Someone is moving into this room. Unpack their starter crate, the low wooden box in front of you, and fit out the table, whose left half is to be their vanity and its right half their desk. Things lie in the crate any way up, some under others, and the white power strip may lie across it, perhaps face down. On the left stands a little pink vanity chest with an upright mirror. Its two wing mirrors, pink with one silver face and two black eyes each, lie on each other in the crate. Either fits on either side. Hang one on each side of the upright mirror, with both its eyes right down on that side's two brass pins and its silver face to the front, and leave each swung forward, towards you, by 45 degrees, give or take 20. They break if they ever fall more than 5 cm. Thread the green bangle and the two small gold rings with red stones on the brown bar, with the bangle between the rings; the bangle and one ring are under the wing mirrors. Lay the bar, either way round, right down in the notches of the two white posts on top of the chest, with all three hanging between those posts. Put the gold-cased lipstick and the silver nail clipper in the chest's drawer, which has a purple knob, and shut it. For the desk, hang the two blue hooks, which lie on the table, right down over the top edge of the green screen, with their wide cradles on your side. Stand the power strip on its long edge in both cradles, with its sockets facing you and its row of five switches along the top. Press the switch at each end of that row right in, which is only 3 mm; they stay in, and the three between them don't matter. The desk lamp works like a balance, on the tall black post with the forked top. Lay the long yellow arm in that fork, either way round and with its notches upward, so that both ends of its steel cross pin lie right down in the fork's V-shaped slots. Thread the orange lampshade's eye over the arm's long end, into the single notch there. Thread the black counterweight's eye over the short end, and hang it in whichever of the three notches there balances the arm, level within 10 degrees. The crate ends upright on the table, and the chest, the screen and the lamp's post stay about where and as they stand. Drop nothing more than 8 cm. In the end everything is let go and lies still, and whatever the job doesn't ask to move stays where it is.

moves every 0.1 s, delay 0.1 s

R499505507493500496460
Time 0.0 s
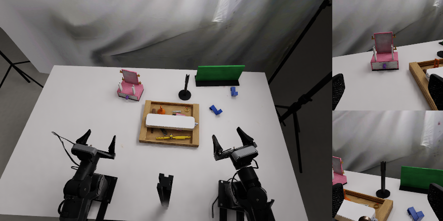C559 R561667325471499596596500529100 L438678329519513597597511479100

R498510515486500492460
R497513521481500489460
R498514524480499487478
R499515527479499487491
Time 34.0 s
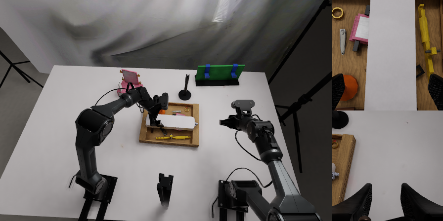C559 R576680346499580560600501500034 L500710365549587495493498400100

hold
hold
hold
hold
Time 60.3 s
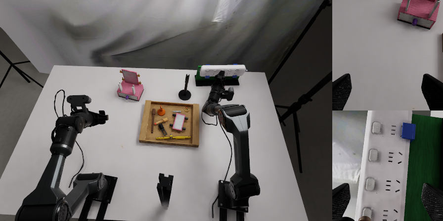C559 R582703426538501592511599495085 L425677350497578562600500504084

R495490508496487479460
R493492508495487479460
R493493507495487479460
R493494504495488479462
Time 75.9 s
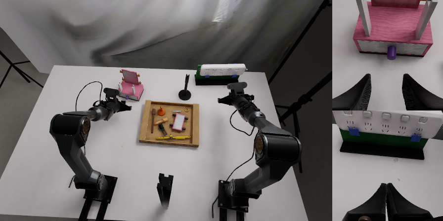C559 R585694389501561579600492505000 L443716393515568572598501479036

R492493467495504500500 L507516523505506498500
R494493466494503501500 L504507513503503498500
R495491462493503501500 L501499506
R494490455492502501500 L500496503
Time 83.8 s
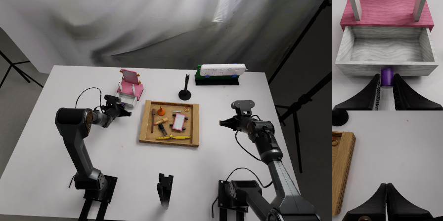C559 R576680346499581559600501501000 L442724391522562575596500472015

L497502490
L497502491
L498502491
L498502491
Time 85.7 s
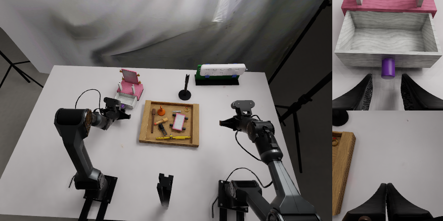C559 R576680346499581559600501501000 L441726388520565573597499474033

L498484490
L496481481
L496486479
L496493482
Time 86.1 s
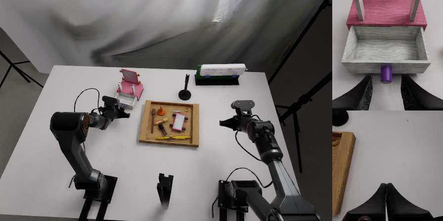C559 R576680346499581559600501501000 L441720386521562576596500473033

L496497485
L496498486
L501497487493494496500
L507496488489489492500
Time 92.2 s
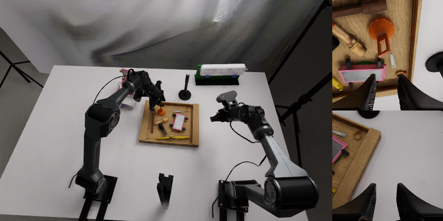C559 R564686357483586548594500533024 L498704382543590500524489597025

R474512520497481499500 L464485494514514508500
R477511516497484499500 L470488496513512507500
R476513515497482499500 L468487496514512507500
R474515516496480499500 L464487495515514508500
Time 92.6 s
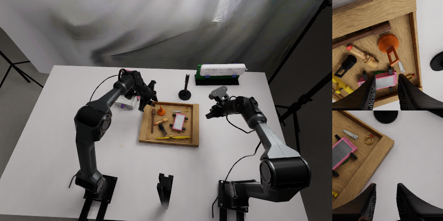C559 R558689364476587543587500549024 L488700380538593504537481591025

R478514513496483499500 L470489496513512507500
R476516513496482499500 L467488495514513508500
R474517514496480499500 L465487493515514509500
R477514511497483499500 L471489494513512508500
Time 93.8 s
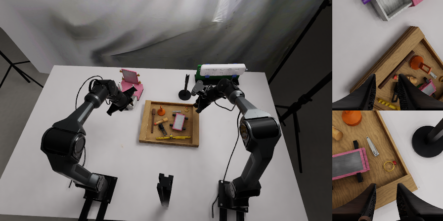C559 R541704381459589521549503587024 L458691369522595524573468560025

R479516505498483502500 L474489493512511510500
R477519503497481502500 L472488492513512512500
R475522504498478502500 L469487489514513513500
R472525504498475503500 L464486485516516516500
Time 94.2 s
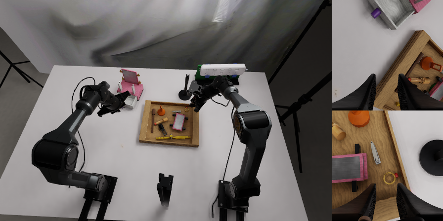C559 R535710385454588512532504595024 L450688365517593531582469548025

R473528501497473503500 L463485484516516517500
R480520496497481502500 L465485484516516518500
R488510493497489502500 L467485485516515518500
R492503493498494501500 L477488491512511513500
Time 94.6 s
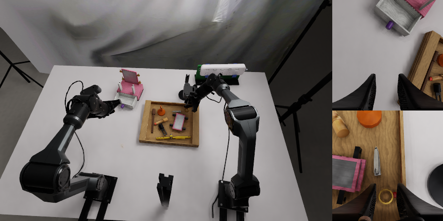C559 R529717388451587501510505599024 L438684358510590543593476529025

R494500495498496501500 L480489492511510513500
R494501495498497501500 L481489492511509512500
R495502493497497501500 L481489492511509513500
R496502494498498501500 L486491496509507510500
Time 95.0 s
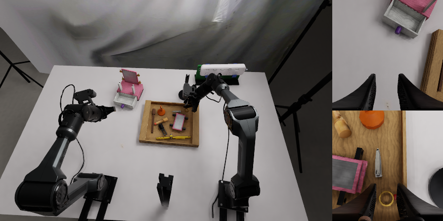C559 R529717387450587499508505600024 L432681354505586551597484518025

R497501496 L489491497508506509500
R498500499 L490492498507506509500
L490492497507505508500
L490492498507505508500
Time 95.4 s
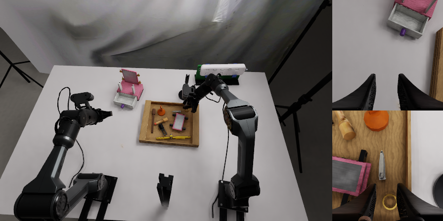C559 R528718386450586498506507600024 L429680352502583555599491511025

L491492498507504508500
L491492499507504508500
L491492499507504507500
L493493501505504506500
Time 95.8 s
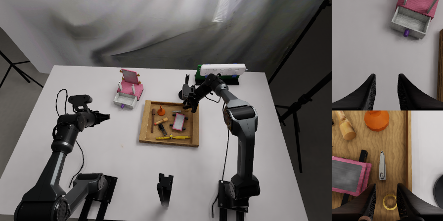C559 R528718386449586497506507600024 L426679350499581559600496507025

L496494502504503504500
L498495503504502503500
L499495503504501502500
L499496503503501502500
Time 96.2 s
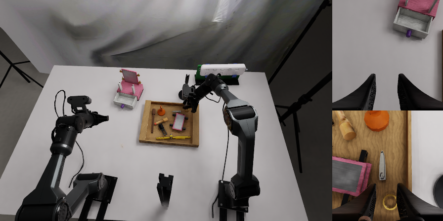C559 R528718386449586497506507600024 L425678349498580560600499505025

L499496504503501502500
L499496503503500501500
L499497502
L499499501
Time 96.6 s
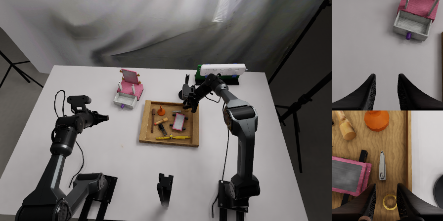C559 R528718386449586497506507600024 L425678350498579562600499505025

hold
hold
hold
R494509498498499499500
R490515497497499499500
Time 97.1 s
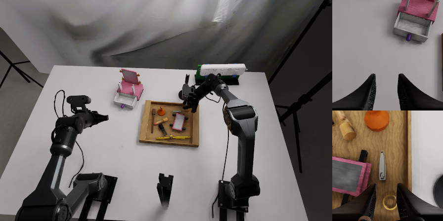C559 R527718386449586497506507600024 L425677350497578562600499505025

R487518496496499499500
R489516497497499499500
R491511499
R494508501499499500500
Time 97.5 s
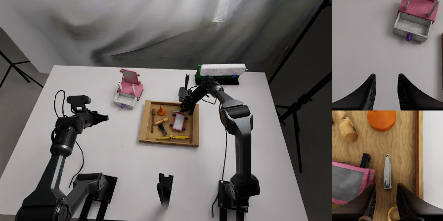C559 R524724384450586492504512599024 L425677350497578562600499505025

R494506502
R495506503
R495506501
R494506502
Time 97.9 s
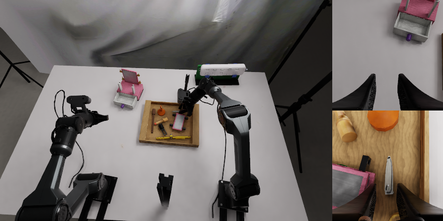C559 R522727384450586490503513599024 L425677350497578562600499505025

R495506503
R496504503
R498502502
R499500503
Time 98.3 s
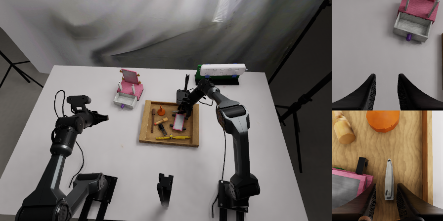C559 R521728384450586490503513599024 L425677350497578562600499505025

R499500503
R499500503
R499500503
R500500502
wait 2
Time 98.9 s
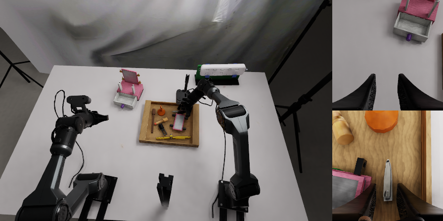C559 R521728384450586491504513599024 L425677350497578562600499505025

hold
hold
hold
R500500500500500500476
R500500500500500500476
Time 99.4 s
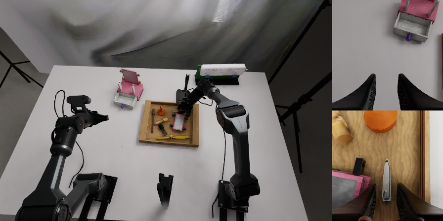C559 R521728384450586491504512599017 L425677350497578562600499505025

R500500500500500500490
R500500500500500500491
R500500500500500500491
R500500500500500500491
R500484499501501500491 L504501505498498496500
R500470499503502500491 L509501509497496492500
R500457499504502500491 L512501513496494488500
R500465500503501500491 L510499510497495490500
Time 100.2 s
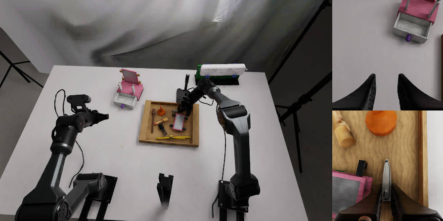C559 R521724384450586494505511599010 L426678352498579561600496507025

R493467502506499500491 L512501510495495489500
R486467505510498500491 L514500511495494488500
R480463508514497500491 L516501512494493487500
R474461513516497501491 L517501513494492486500
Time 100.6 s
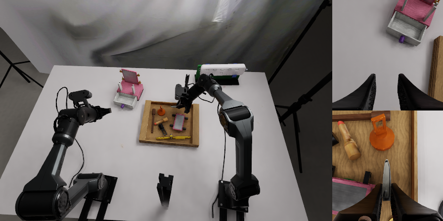C559 R518715385449586498505505600010 L429679355503582557598486515025

R471462517517498502491 L517500513494492486500
R469465518517498502491 L517500513494493486500
R478474514513499502491 L513500509496495490500
R477474514513499502491 L514500509496495490500
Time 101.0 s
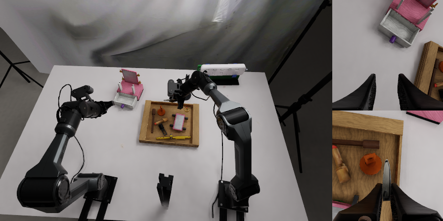C559 R508705389448585510501489599010 L433679359510584553593474524025

R474472515514499502491 L515500511495494489500
R469468517516499503491 L517500513494493487500
R476475513512499502491 L514499509495495490500
R475476513512499502491 L515499509495495490500
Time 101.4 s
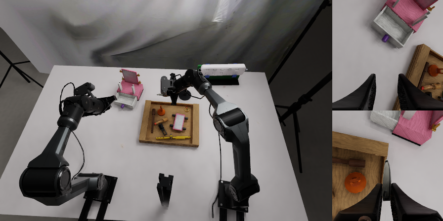C559 R499698393446581520499475597010 L437680363515585550588466532025

R473476514513499502491 L516499511495494489500
R469475517515499503491 L518499513494493487500
R476481512512500502491 L515499509495495490500
R487489508507500501491 L518499511494494487500
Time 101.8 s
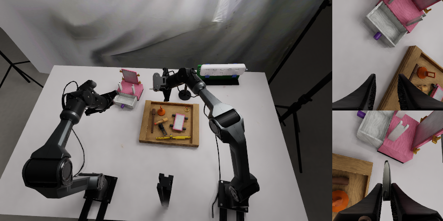C559 R490691397443577529497463593010 L441680366520586547582459541025

R497495506504501500491 L522499516493491484500
R501497505 L526499520491489481500
R502497506 L528499521490488480500
R503498506 L529498521490488480500
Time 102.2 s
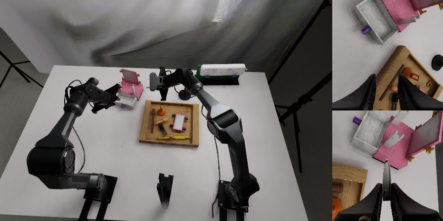C559 R487690397442575532497459591010 L447681372529586543569451553025

R503498505 L529498521490489480500
R502498504 L529497521490489480500
R501498503 L529497521490489480500
R500498502 L530497521490489480500
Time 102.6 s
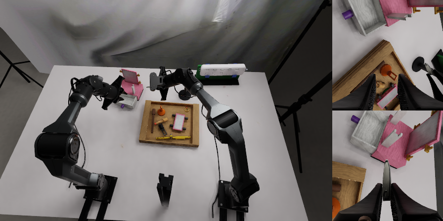C559 R487690398443575533497458591010 L455681379540583539550445567025

L530497521489489480500
L529496521489489480500
L529496520489489481500
L521496513492493486500
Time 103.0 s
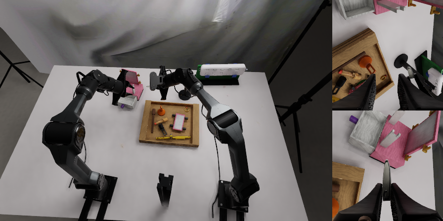C559 R487689399443575533497458591010 L463682387550578536528446579025

L520496511493494487500
L518497510493495488500
L518497510493495488500
L515497507495497491500
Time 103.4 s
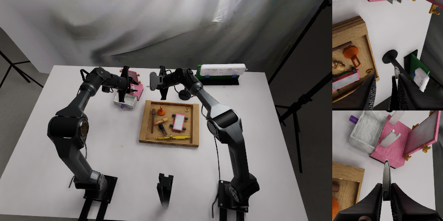C559 R487689399443575533497458591010 L468682392556574536513449585025

L514497505495497492500
L513497504496498492500
L513497504496497492500
L513497505496498492500
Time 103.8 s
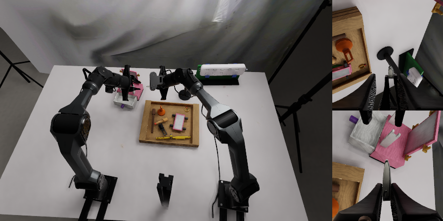C559 R487689399443575533497458591010 L470683394560572535505453588025

L513497505496497492500
L512497505496498493500
L510497502497499495500
L508496501498500496500
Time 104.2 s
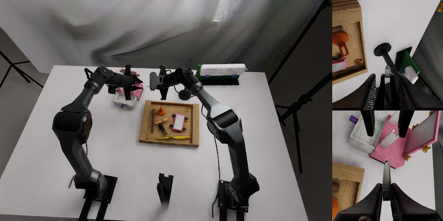C559 R487689399443575533497458591010 L473683395563570534499457590025

L507496500499501497500
L506496500
L506495499
L505495499
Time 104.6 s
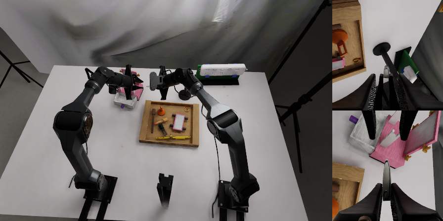C559 R487689399443575533497458591010 L473683396563569534497458591025

L504496499
L503498499
L502499499
L501500499
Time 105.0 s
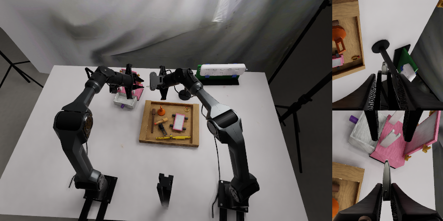C559 R487689399443575533497458591010 L474682396564568534497458591025

hold
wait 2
L506507502
L511512504501500500500
L513515506502500501500
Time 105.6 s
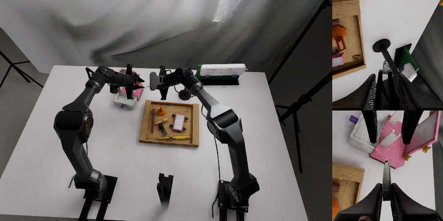C559 R487689399443575533497458591010 L476683396565568533498459591025

L511515507
L507513506
L504511505
L503510504
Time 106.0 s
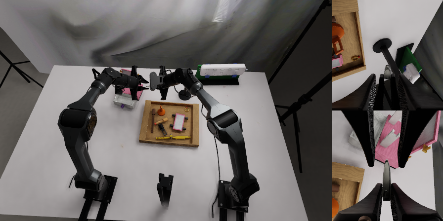C559 R487689399443575533497458591010 L480686397565568533498458591025

L504509505
L504509505
L504509505
L502506505
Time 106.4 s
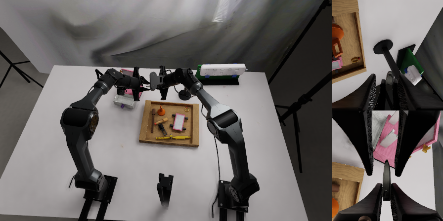C559 R487689399443575533497458591010 L482689398565568532498459591025

L500503505
L499502504
L499500504
L499500504
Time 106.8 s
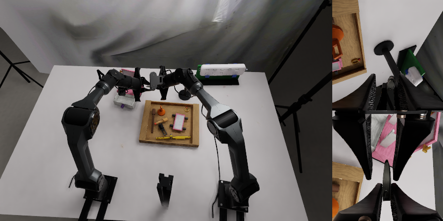C559 R487689399443575533497458591010 L483691398565569532498459591025

L498500504
L498500503
L499499502
hold
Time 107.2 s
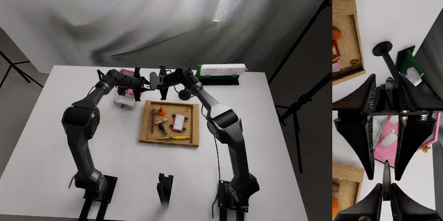C559 R487689399443575533497458591010 L482691399565569533498458591025

hold
L500500500501500500475
L499500500501500500475
L500500500500500500490
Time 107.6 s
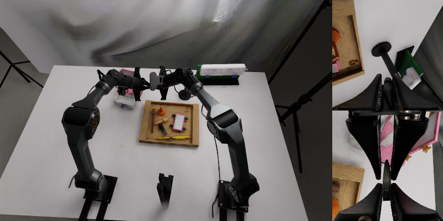C559 R487689399443575533497458591010 L482690399565568534498457590010

L500501499500500500493
L500501498500500500493
L500501499500500500493
hold
hold
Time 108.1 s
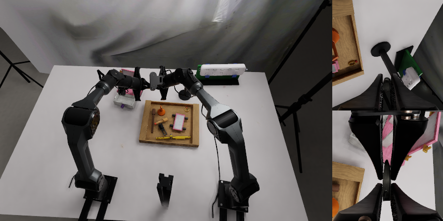C559 R487689399443575533497458591010 L482691399565568535498456590008

hold
hold
R500500500500500500514
R500499500500500500514
R500499500500500501510
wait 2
